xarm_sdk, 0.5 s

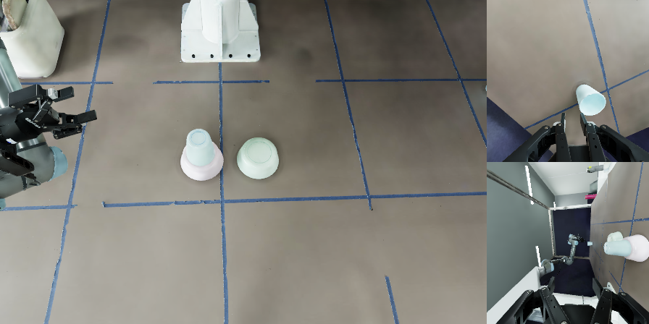R 472 -277 268, -24 96 13, -4 12 -99, 80. L 297 950 130, -36 4 -93, -42 -90 12, 34. Camera 854 -7 804, -41 7 -91, 6 100 5
right.set_servo_cartesian([472.0, -277.3, 268.2, -82.6, 0.6, 13.8])
right.set_gripper_position(770)
left.set_servo_cartesian([297.4, 949.6, 129.7, 172.6, 19.8, -27.6])
left.set_gripper_position(329)

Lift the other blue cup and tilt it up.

right.set_servo_cartesian([471.9, -277.4, 267.9, -82.6, 0.6, 13.9])
right.set_gripper_position(773)
left.set_servo_cartesian([284.6, 923.2, 80.9, 172.2, 20.1, -28.7])
left.set_gripper_position(326)
